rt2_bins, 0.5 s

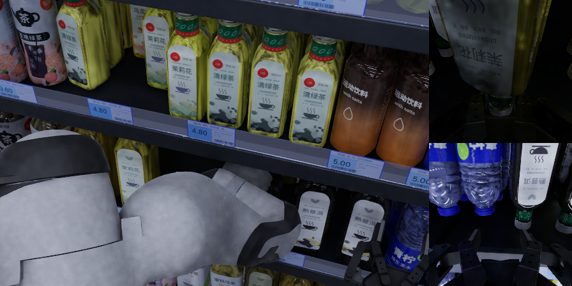R 420 -417 154, 97 -6 24, 7 100 0, 56. L 673 -196 168, 88 -26 40, 28 96 -1, 32. Camera -116 -291 809, 68 21 -70, 30 -95 0

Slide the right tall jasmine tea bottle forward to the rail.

0 128 128 128 128 128 128 86 77 134 129 127 129 107 254
